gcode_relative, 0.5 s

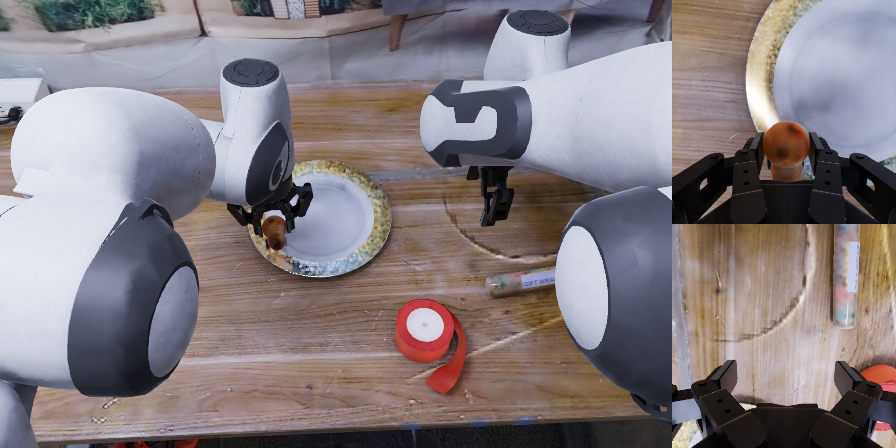R 598 -261 142, 0 0 -100, -100 -5 0, 85. L 613 67 75, 0 0 -100, 13 -99 0, 38. Camera 33 0 899, 57 -4 -82, -6 -100 0

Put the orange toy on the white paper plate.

T2 G91 G1 X52.7 Y-28.0 Z0.7 A0.2 B-0.1 C-6.5 S0.0
